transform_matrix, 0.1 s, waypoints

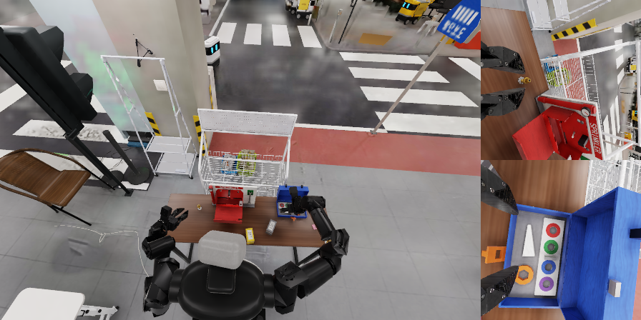R 496 -393 103, 26 3 -97, 13 -99 1, 88. L 405 301 246, 76 -31 -57, -38 -93 0, 26. Camera -45 -56 1357, 62 2 -79, 5 -100 1
right matrix: 0.958 0.127 0.256 0.496 0.124 -0.992 0.026 -0.393 0.257 0.007 -0.966 0.103; gripper: 0.088
left matrix: 0.533 -0.376 0.758 0.405 -0.214 -0.927 -0.309 0.301 0.819 0.003 -0.574 0.246; gripper: 0.026

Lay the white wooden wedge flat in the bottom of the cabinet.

right matrix: 0.962 0.108 0.252 0.499 0.105 -0.994 0.022 -0.392 0.253 0.005 -0.968 0.098
left matrix: 0.532 -0.376 0.759 0.405 -0.217 -0.927 -0.307 0.301 0.818 -0.002 -0.575 0.246
